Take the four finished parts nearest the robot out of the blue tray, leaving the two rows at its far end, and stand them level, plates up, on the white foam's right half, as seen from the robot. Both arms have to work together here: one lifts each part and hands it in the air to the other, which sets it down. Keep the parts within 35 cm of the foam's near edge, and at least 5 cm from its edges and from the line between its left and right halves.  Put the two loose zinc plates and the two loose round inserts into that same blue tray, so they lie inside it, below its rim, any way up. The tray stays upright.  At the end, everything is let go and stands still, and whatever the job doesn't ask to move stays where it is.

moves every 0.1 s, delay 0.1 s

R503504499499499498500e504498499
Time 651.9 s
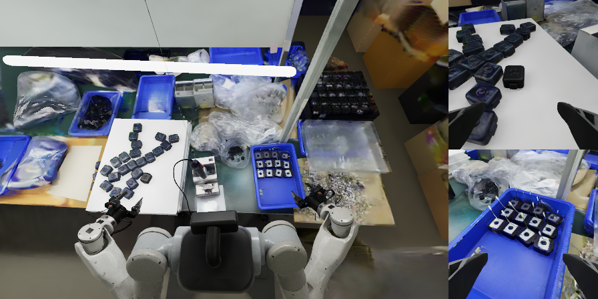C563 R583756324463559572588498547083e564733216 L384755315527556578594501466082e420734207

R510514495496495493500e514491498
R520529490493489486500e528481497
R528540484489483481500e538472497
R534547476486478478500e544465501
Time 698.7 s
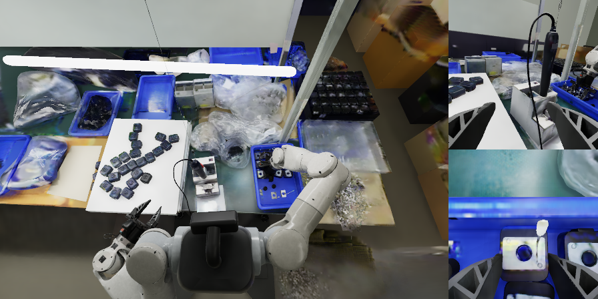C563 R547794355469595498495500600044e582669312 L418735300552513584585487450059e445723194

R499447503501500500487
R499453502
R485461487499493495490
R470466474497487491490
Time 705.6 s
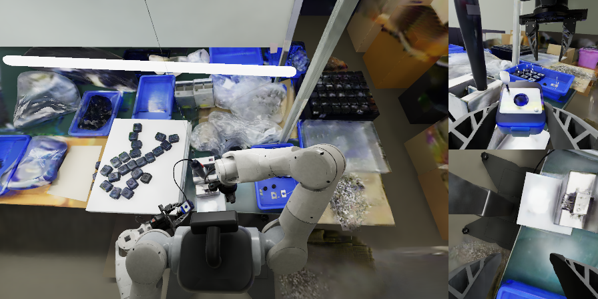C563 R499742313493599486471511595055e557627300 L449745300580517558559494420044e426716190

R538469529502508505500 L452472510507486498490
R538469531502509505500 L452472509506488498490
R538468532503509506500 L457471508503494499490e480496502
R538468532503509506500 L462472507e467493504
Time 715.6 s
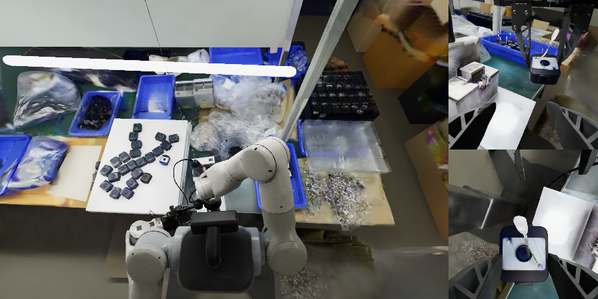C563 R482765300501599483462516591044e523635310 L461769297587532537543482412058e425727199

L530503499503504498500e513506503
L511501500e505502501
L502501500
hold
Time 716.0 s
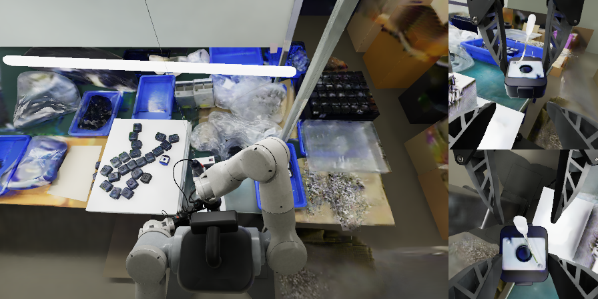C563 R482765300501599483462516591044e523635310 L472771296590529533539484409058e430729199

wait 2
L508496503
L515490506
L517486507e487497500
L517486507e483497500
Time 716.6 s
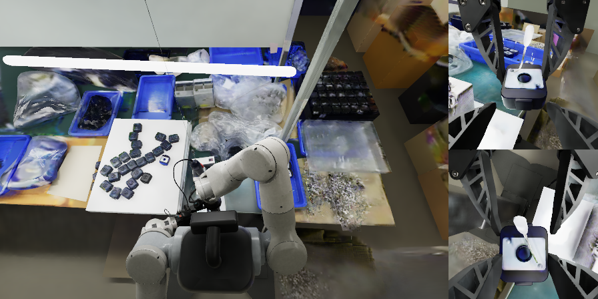C563 R482765300501599483462516591044e523635310 L476768297590529533539484409058e430730200

L510492501500501500472
L503497500500501500472
L500500500500500500485
L500500500500500500487
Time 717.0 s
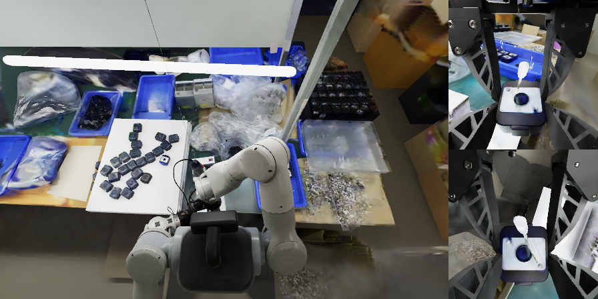C563 R482765300501599484462516591044e523635310 L479766298590529533539484409044e427729200

L500500500500500500488
L500500500500500500488
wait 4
R500500500500500500519
R500500500500500500519
R500479503500500500512 L482487493
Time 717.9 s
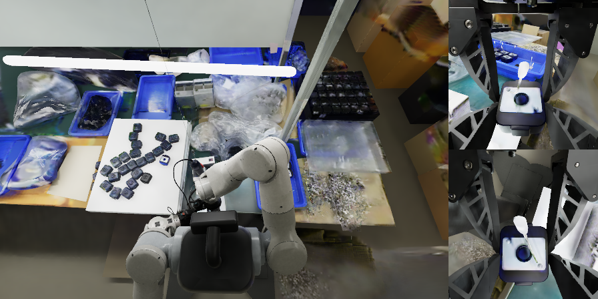C563 R482765300501599484462516591055e524634309 L479766298590529533539484409044e426728199

R500459507 L463475486e475476487
R515458519503503501493 L454471495504493499490e482472483
R533466525503507502493 L454471506508487498490
R542470526502510501500 L453471509509484498490
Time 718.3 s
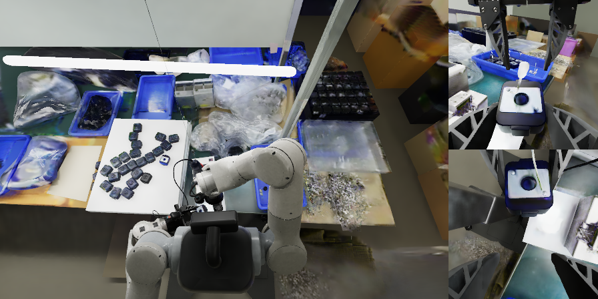C563 R486751304501599484464515592057e533627303 L464755297588525541545487411044e422721194

R542470526503510501500 L453471508509484497490
R541469526503509501500 L453471508508485497490e505485490
R541469526503510501500 L453472509508485498490e501486492
R540470527503510501500 L453472509507487498490
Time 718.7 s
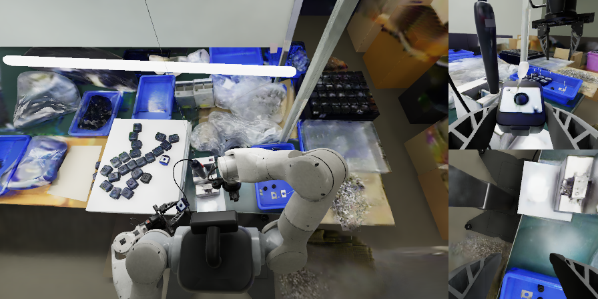C563 R504738315498599487477512597055e551620292 L444742301576514563564496423044e426716190

R540469527503509501500 L453471509506488498490
R540469528503510502500 L457472508503494499490
R540469528503510502500 L462472507e469494504
R524481517502506501500 L479484504e478493502
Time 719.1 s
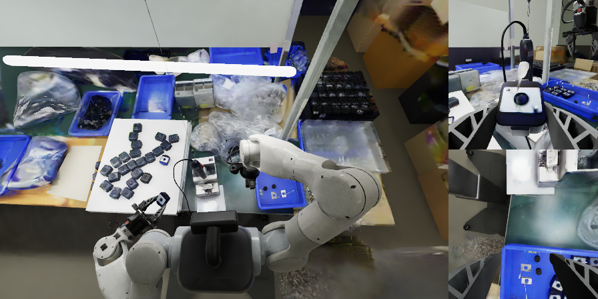C563 R521726325495599490490509599055e563618281 L425729305568507573573499432044e424715190

R506494507 L494498500
hold
hold
L499505505498498500490e500504502
L496519520494495499490e499515509
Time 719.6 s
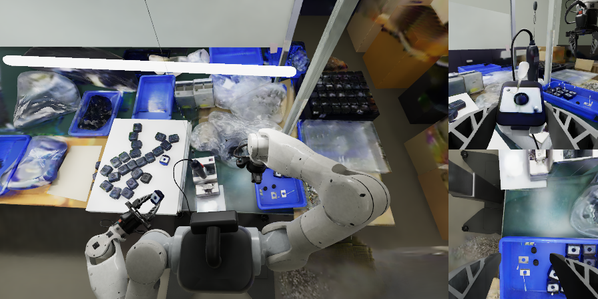C563 R525723328495599492494508599055e566618278 L421728306568508573574499432044e419714191

L495536539490491499490e497530520
L493550553486487501490e496539529
L493557561484486504490e495542537
L493557563484486508490e494541544
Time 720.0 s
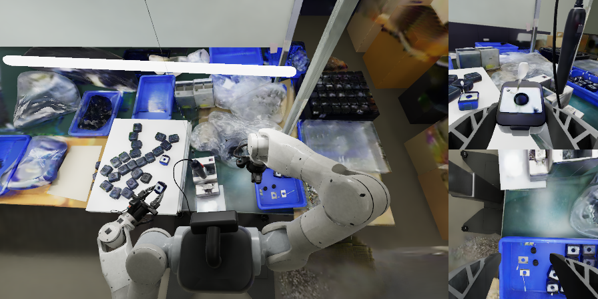C563 R525723328494599492493508599055e566618278 L418746324554524580584489447044e418726200

L491550559485486511490e494536546
L489538551488487513490e495528543
L489525539491490513490e496520535
L493512524495494509490e497511522
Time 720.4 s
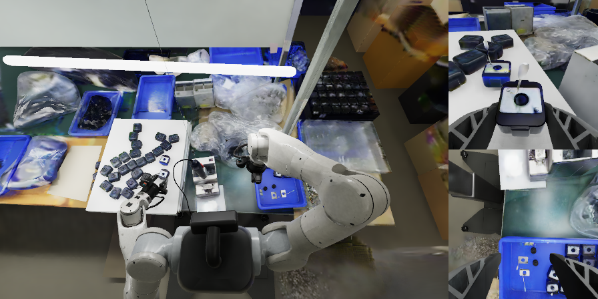C563 R525723328494599492493508599055e566618278 L413766346530549581594496467044e416739217

L498502510499498503490e499504509
hold
hold
hold
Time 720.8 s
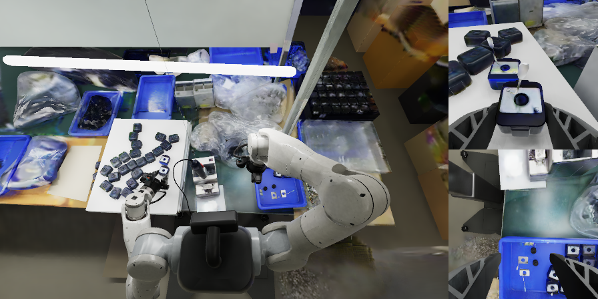C563 R525723328494599492494508599055e566618279 L412768350525553581596500471044e415742222

hold
R501503505500501501500e502502503
R503511517501503503500e505507513
R509523532501505506500e508515526
R518537543501508507500e511523536
R530552548501511506500e513532542
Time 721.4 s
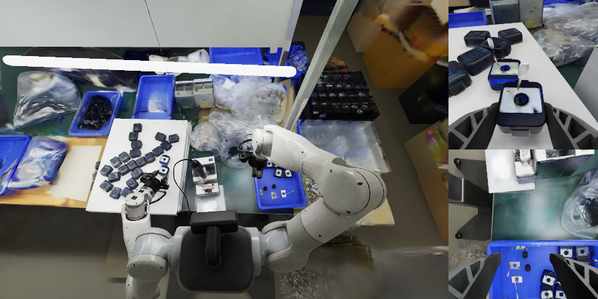C563 R527729338487599494498505600055e568623285 L412768350525553581596500471044e415742222

R543566546501513504500e515540543
R557576538501514501500e515545540
R567581525500513498500e515547534
R571578511500512495500e514546527
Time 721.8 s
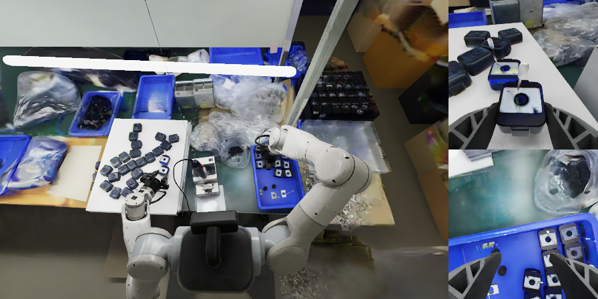C563 R546756357482598501516502599055e574638301 L412768350525553581596500471044e415742222

R568568500500510494500e512541519
R555552493499506494500e509532512
R535531493499504496500e505520507
R513512497e502508503
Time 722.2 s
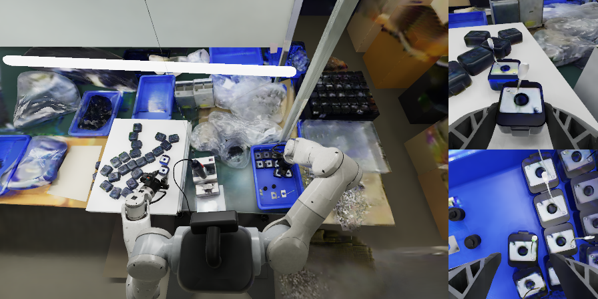C563 R571781357489599503528500596055e579653309 L412768350525553581596500471044e415742222

R503502500
hold
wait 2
R499506500 L500503500
R499512500 L500505500
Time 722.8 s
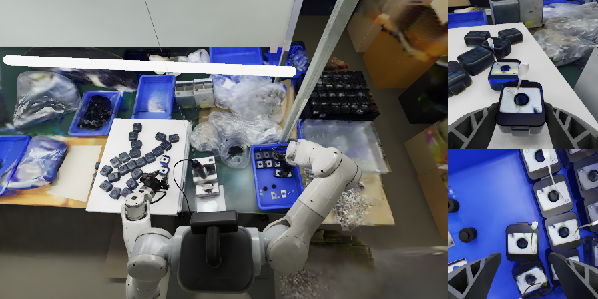C563 R573783357490599503529500596055e579655309 L412768350525553581596500471044e415742222

R500515499 L501507500
R499515500500501500500 L501507500
R499512500 L500506500
R500510499 L500503500500500500515
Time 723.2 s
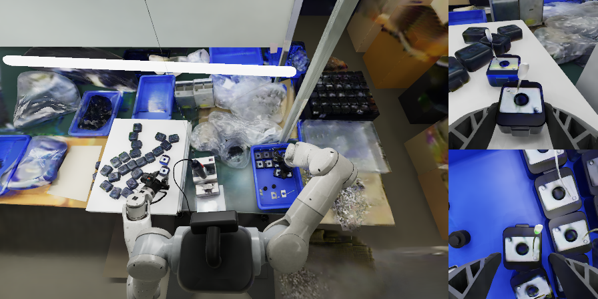C563 R573789357490599503530500595055e579659311 L412771350525553581596500471044e416742222

R500510500 L500501500500500500516
R499513500500500500495 L499498496500500500511
R499514501500500500495 L498496493
R499510500 L499496495
